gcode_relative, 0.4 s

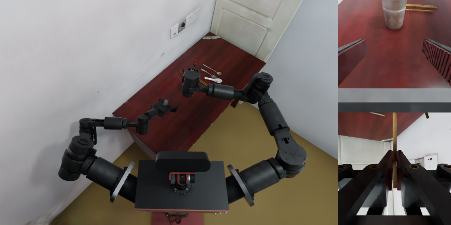R 693 -95 335, 88 -17 -44, 21 98 6, 5. L 560 40 112, 67 -47 -58, -57 -82 1, 84. Camera -170 24 1293, 48 3 -88, 2 -100 -2

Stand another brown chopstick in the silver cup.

T1 G91 G1 X17.7 Y31.0 Z2.9 A-7.0 B6.6 C10.1 S0.0
T2 G91 G1 X0.0 Y0.0 Z0.0 A0.0 B0.0 C0.0 S85.5
